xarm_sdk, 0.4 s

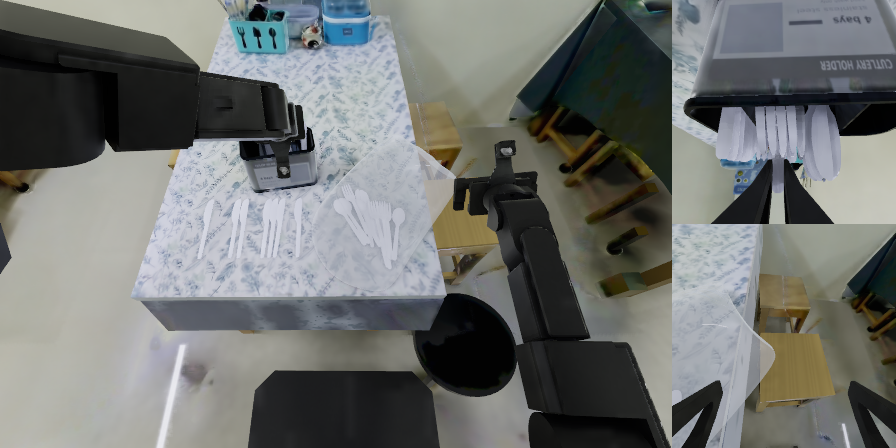R 615 -283 155, 85 -10 -52, -1 -98 17, 99. L 744 150 174, 65 8 -76, -12 99 -1, 8. Base. Camera 218 25 652, 50 0 -86, 1 -100 0
right.set_servo_cartesian([615.3, -282.7, 154.6, 161.6, -56.8, 15.0])
right.set_gripper_position(845)
left.set_servo_cartesian([744.1, 149.6, 174.2, -179.6, 40.7, -172.7])
left.set_gripper_position(72)
base.move(0.0, 0.0, 0.0)

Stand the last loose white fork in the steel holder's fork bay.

right.set_servo_cartesian([615.3, -282.8, 154.4, 161.6, -56.8, 14.9])
left.set_servo_cartesian([744.9, 148.4, 174.6, -179.6, 40.8, -172.6])
left.set_gripper_position(0)
